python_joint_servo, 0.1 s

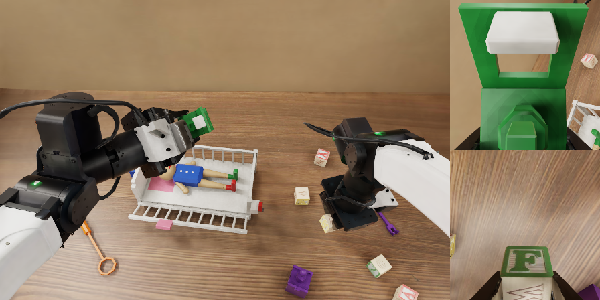R joints 9 100 69 -57 -4 80, 310 -192 77, 3 7 -100, -95 -32 -5, 29. L joints -9 70 52 0 36 53, 361 92 295, 66 -71 -25, -66 -39 -64, 39. Camera 7 -5 703, 60 6 -80, 5 -100 -4
right.servo_j([0.161, 1.738, 1.198, -0.991, -0.064, 1.397])
right.gripper.move(0.029)
left.servo_j([-0.163, 1.225, 0.900, -0.004, 0.633, 0.930])
left.gripper.move(0.039)

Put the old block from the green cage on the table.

right.servo_j([0.148, 1.794, 1.144, -0.943, -0.003, 1.426])
right.gripper.move(0.027)
left.gripper.move(0.027)
